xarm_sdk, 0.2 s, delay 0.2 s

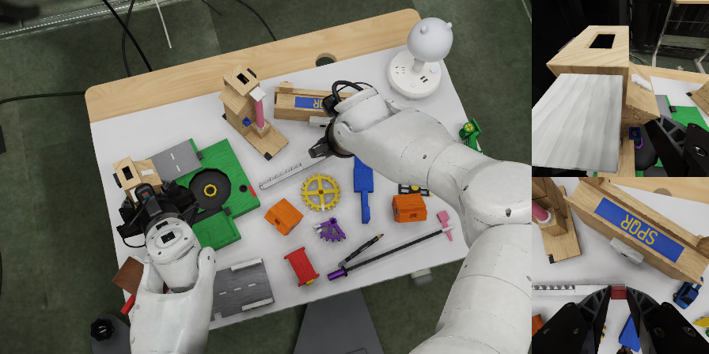R 487 -296 71, 25 5 -97, 21 -98 0, 22. L 470 96 133, 74 19 -64, 24 -97 -1, 58. Camera 83 -37 1230, 31 -8 -95, -26 -96 0
right.set_servo_cartesian([486.7, -295.9, 71.0, 179.9, -14.7, 12.4])
right.set_gripper_position(234)
left.set_servo_cartesian([469.9, 96.1, 133.1, -178.9, -50.0, 13.0])
left.set_gripper_position(618)

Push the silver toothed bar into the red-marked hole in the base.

right.set_servo_cartesian([481.3, -290.1, 70.4, 179.8, -14.8, 11.9])
right.set_gripper_position(0)
left.set_servo_cartesian([470.2, 91.9, 134.2, -179.7, -50.0, 13.3])
left.set_gripper_position(181)
